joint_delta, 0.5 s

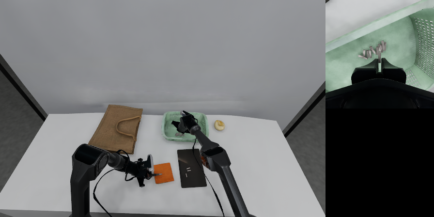R joints 17 159 -138 0 52 46, 568 -85 57, 34 12 -93, 37 89 26, 4. L joints -21 121 -42 85 -25 -29, 278 92 42, 12 -52 -85, 98 18 3, 12. Camera -89 -12 989, 67 4 -74, 4 -100 -2

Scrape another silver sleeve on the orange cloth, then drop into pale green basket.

R495501500500495496496 L500500500500500500488
